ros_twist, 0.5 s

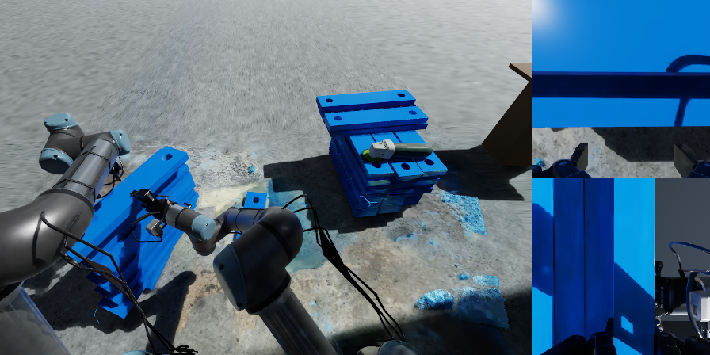R 519 452 421, 49 87 -2, 1 1 100, 35. L 595 596 386, 0 0 -100, -87 49 0, 87. Camera -62 -12 1117, 68 0 -73, -3 -100 -2

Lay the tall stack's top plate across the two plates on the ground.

right_twist: {linear: {x: -0.001, y: -0.001, z: 0.007}, angular: {x: 0.00, y: 0.00, z: 0.00}}
right_gripper: {position: 0.000}
left_twist: {linear: {x: 0.000, y: 0.000, z: 0.001}, angular: {x: 0.00, y: 0.00, z: 0.00}}
left_gripper: {position: 0.088}
